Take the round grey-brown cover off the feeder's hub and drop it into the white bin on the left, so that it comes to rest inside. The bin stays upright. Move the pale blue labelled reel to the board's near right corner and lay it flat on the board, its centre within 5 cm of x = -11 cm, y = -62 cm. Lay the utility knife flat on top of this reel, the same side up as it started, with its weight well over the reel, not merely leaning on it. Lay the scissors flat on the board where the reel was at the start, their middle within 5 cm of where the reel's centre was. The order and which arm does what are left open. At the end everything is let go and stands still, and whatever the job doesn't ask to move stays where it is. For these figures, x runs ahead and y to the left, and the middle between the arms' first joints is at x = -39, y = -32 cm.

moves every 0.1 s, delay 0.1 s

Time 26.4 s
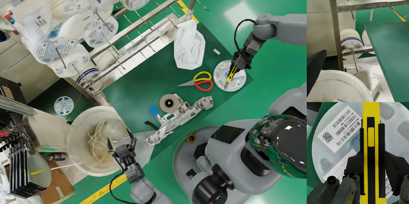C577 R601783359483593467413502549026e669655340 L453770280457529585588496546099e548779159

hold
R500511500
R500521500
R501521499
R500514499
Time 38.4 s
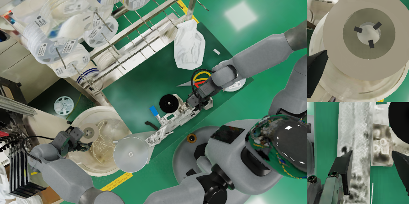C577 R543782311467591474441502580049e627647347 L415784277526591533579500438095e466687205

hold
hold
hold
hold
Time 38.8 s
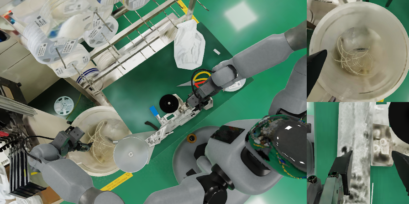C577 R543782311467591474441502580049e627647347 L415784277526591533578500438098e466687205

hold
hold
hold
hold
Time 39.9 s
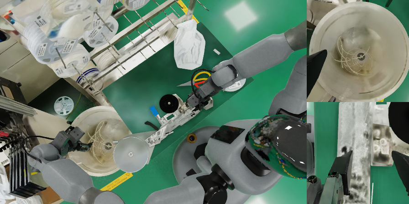C577 R543782311467591474441502580049e627647347 L415784277526591533578500438098e466687205

done
